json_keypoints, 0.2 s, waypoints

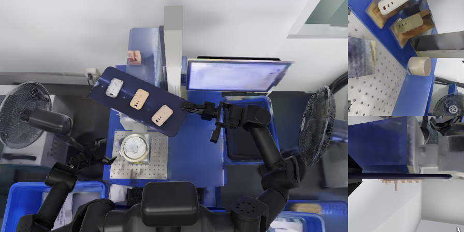R 466 -57 380, 22 98 0, -1 0 100, 7. L 350 311 98, 50 -71 -50, -82 -57 0, 106. Camera 61 -22 1340, 35 1 -94, 1 -100 -1
{"right": {"points": [440.4, -173.7, 379.5, 466.3, -56.5, 366.2, 466.2, -56.6, 393.5]}, "left": {"points": [290.6, 396.2, 158.0, 298.6, 274.5, 98.6, 402.1, 347.1, 98.4]}}

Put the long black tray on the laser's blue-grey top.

{"right": {"points": [440.5, -173.8, 379.7, 466.3, -56.6, 369.7, 466.2, -56.6, 389.7]}, "left": {"points": [290.6, 396.1, 157.8, 298.5, 274.4, 98.4, 402.0, 346.9, 98.2]}}
